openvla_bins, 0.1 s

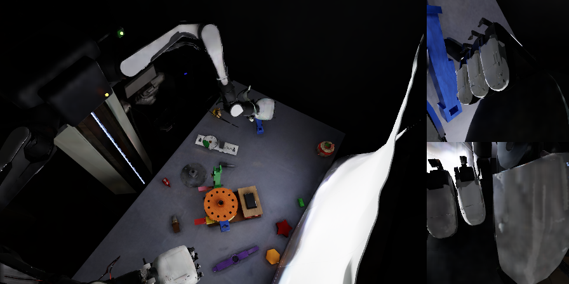R -97 340 646, -3 37 93, -96 24 -13, 21, tips 10 93 77, 9 47 82, 20 75 15, 38 74 5, 55 71 -2. L 204 -138 1121, -3 23 97, 100 -8 5, 16, tips 23 -91 74, 22 -48 74, 18 -72 14, 37 -71 3, 52 -70 -7. Camera 951, 0 -49 -87

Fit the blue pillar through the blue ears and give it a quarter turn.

129 122 129 140 128 126 90 128 129 128 128 128 128 128 128 128 128 128 128 128 128 128 124 130 124 126 126 131 0 128 128 128 128 128 128 128 128 128 128 128 128 128 128 128
